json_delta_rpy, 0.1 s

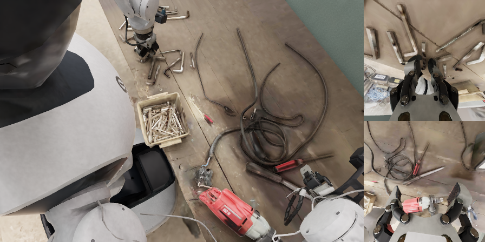R 460 -348 220, 55 14 -82, 26 -97 1, 120. L 262 306 17, 0 0 -100, 59 -81 0, 15. Camera 145 -233 775, 14 30 -94, 91 -42 0

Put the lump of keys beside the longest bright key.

{"left": {"position": {"x": -0.5, "y": 0.0, "z": 13.3}, "rotation": {"roll": 0.0, "pitch": 0.1, "yaw": 0.0}, "grip": 0.12}}
